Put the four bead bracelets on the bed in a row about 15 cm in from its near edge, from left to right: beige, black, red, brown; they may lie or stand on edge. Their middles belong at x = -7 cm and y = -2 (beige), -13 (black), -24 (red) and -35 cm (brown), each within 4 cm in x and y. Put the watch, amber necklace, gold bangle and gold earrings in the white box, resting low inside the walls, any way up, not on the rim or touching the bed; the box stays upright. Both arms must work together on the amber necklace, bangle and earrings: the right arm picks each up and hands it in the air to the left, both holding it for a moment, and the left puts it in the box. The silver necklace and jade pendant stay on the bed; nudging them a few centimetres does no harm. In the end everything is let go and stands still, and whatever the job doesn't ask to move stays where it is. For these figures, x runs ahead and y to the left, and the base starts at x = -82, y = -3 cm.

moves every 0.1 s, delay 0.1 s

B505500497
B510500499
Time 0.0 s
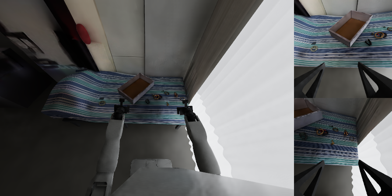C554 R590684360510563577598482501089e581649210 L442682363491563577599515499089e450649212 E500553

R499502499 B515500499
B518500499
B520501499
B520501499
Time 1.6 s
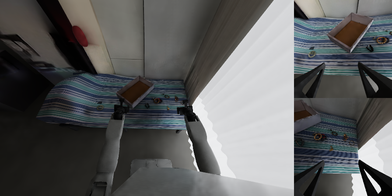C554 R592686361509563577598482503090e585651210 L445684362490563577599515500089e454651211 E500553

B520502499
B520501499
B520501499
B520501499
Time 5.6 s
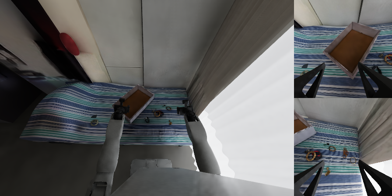C554 R588687356510563577598482501089e579652205 L440684359491563577599515499089e448652208 E500553

B520501499
B520501499
B520501499
B520501500
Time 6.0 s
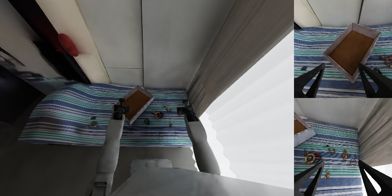C554 R588688359510563577598482501089e578654208 L440686362492563577599515499089e447654211 E500553

B520501500
B521501499
B521501499
B521501499
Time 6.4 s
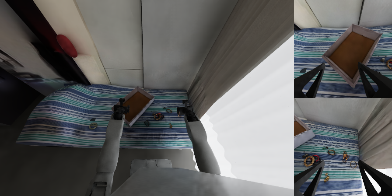C554 R589686360511563577598482501089e580651209 L442683363492563577599515498089e449651212 E500553

B520501499
B520501499
B520501500
B520501500
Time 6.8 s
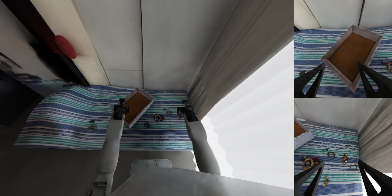C554 R587686358510563577598482502089e579651207 L439684360491563577599515500089e448652209 E500553

B520501499
B520501499
B520501499
B520501499
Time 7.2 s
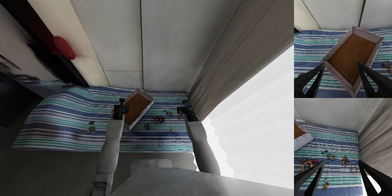C554 R591691360510563577598482501089e582656209 L443689362491563577599515499089e451656211 E500553

B520501499
B520501499
B521501499
B521501500
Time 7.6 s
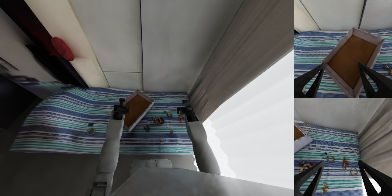C554 R590688362510563577598482502089e582653211 L443686364491563577599515500089e451653213 E500553

B521501500
B520501499
B520501499
B520501499
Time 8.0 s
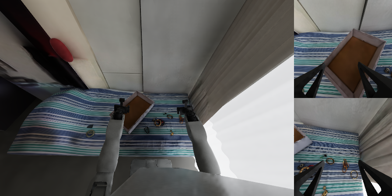C554 R590687359510563577598482501089e582652208 L443685361491563577599515499089e450653210 E500553

B520501499
B520501500
B520501500
B520501499
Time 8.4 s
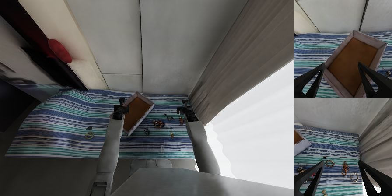C553 R591688361510563577598482502089e583653211 L443686363491563577599515499089e452653213 E500553

B520501499
B520501499
B516501500
B511501500
